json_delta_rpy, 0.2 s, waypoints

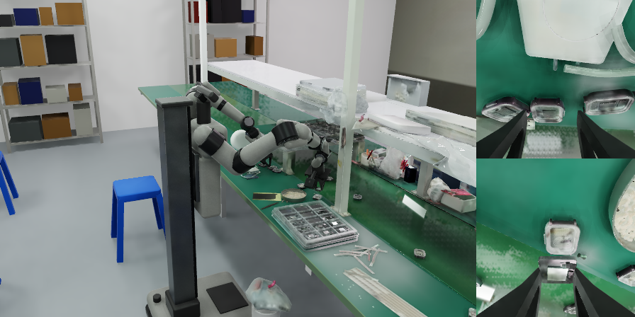R 509 -179 59, 26 17 -95, -55 83 -1, 28. L 461 236 37, 40 5 -92, -11 99 0, 44. Base. Camera -542 -1610 830, 39 86 -34, 91 -41 0

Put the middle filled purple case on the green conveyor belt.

{"right": {"position": {"x": -3.0, "y": 7.9, "z": -18.0}, "rotation": {"roll": -0.2, "pitch": 0.0, "yaw": -0.3}, "grip": 0.20}, "left": {"position": {"x": 5.5, "y": -2.5, "z": -18.0}, "rotation": {"roll": -0.1, "pitch": 0.0, "yaw": -0.2}, "grip": 0.50}}
